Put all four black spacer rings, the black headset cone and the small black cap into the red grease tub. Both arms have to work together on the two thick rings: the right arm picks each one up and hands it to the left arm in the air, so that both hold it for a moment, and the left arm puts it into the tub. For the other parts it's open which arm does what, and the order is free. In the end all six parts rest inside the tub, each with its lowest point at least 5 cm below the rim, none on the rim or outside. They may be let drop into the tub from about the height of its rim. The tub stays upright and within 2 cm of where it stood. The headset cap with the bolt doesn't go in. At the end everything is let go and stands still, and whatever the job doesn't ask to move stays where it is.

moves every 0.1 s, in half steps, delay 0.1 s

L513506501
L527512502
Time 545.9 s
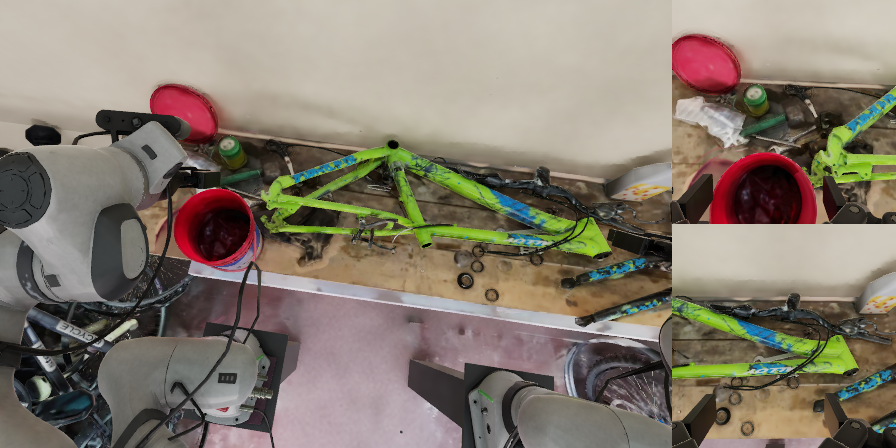C574 R631651292508588546599499485088e591606146 L429652324507588547599498488088e425605173

L567526507
L606540512
L645554515
L666566516
L676570514
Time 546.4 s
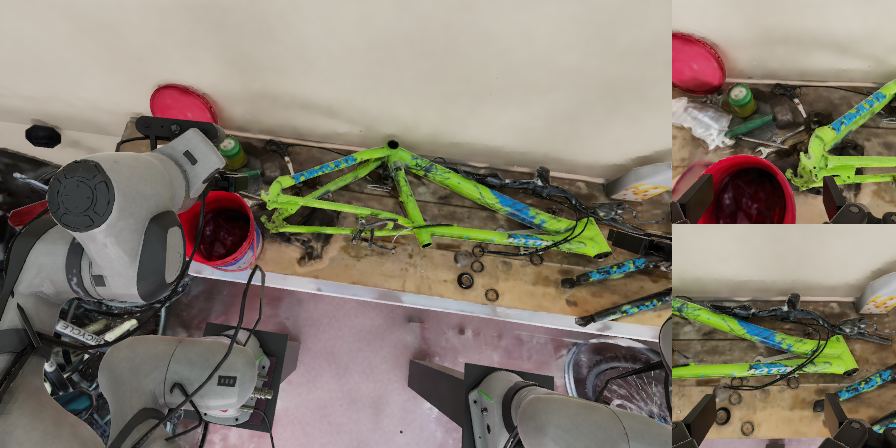C574 R631651292508588546599499485088e591606146 L442657325506588547599500487088e425603175

L680572513
L681572511501500496500
L683572508
L688574503503502495491
L691572498503504493491
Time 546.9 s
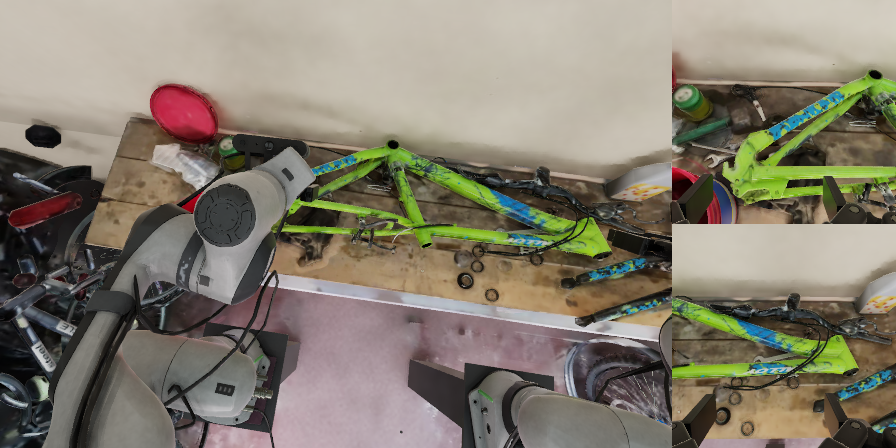C574 R631651292508588546599499485088e591606146 L473670325506587549599501486086e426594184

L696568493503504493483
L696566487502504491489
L693564481502504491482
L686562479503504493490
L679560468505504495480
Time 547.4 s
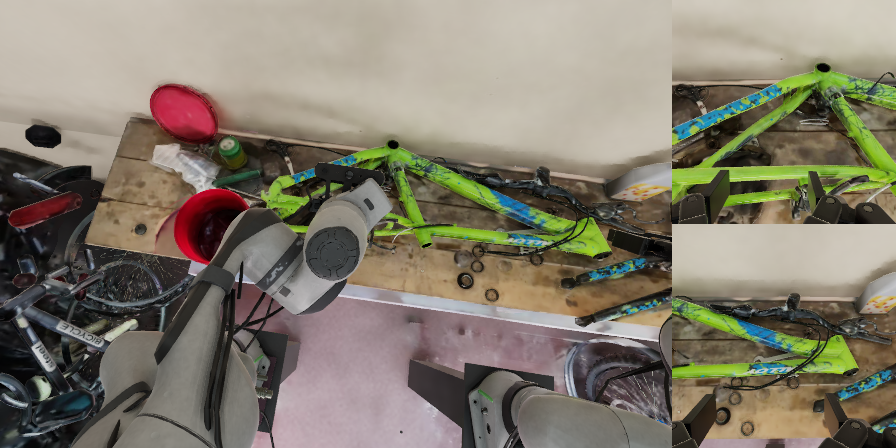C574 R631651292508588546599499485088e591606146 L506683321509584553598500482062e438587197

L680558460505504495489
L678560444505504495479
L674560435507504494488
L667564432507504494479
L661568431507504494487
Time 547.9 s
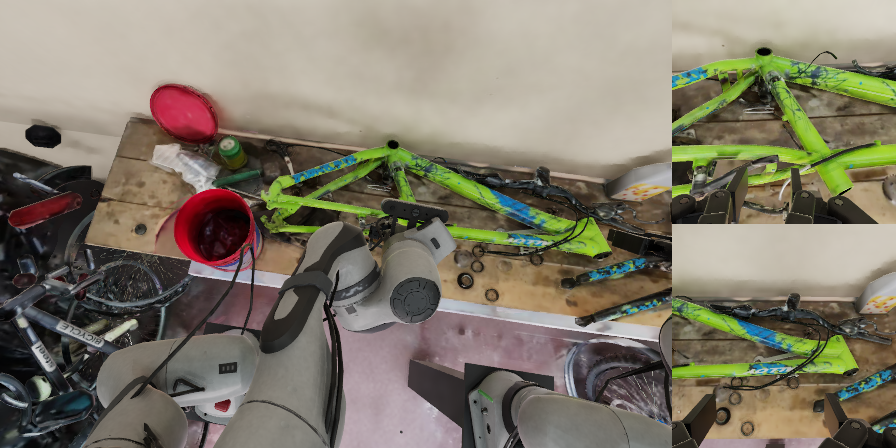C574 R631651292508588546599499485088e591606146 L537695309513582556598500478037e455588202

L656578445509504496488
L652586458512502497494
L653596478514502497500
L656606492516502496500
L654612509516502496500
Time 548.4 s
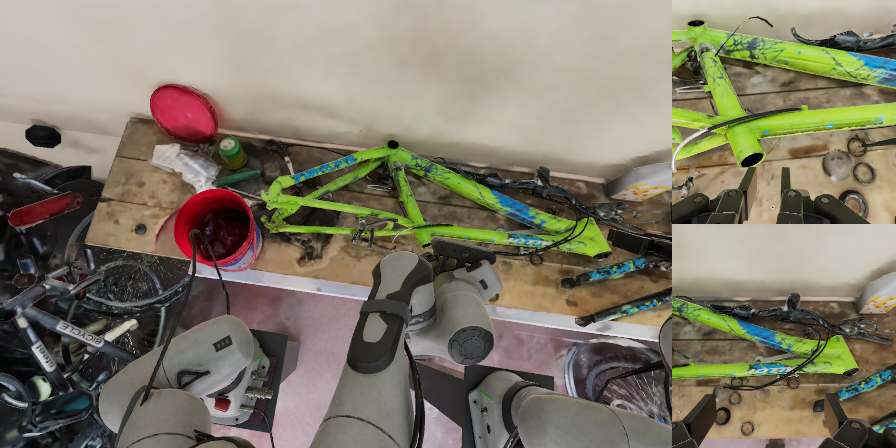C574 R631651292508588546599499485088e591606146 L564711296517580557596499473023e474598202

L653616520514502497500
L643612530514500497500
L635606534511500495500
L611590536509500496500
L592576534507500496500
